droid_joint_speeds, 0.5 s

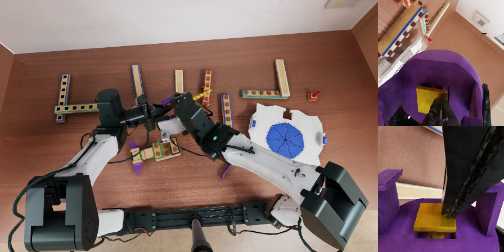R joints 45 93 58 -2 16 -77, 356 46 165, 74 35 -58, 53 23 82, 85. L joints -3 91 42 18 64 -96, 351 82 171, 33 -92 -23, 61 2 79, 0. Camera 72 31 786, 32 -2 -95, -7 -100 0

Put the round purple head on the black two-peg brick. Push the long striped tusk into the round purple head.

[0.00, -0.01, -0.01, 0.02, 0.00, 0.01, 0.54, -0.06, 0.04, -0.02, 0.07, -0.02, -0.03, 0.99]
